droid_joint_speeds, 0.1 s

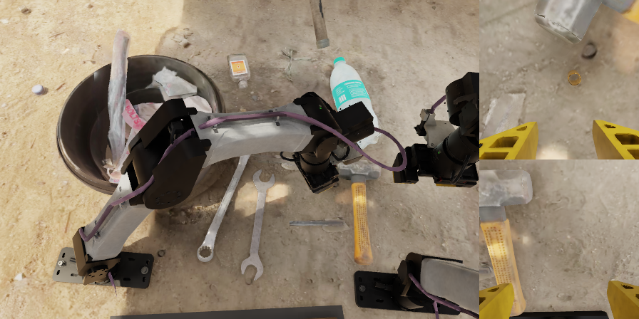R joints -3 70 57 -73 -1 -4, 197 -320 131, 7 1 -100, 0 -100 -1, 68. L joints -63 130 109 -57 -1 -1, 228 -125 57, 12 -18 -98, -88 -48 -2, 39. Camera -113 12 734, 48 4 -88, 8 -100 -1

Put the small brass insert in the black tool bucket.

[0.00, 0.00, 0.00, 0.00, 0.00, 0.00, 0.28, -0.01, -0.01, -0.03, 0.02, 0.00, 0.00, 0.58]
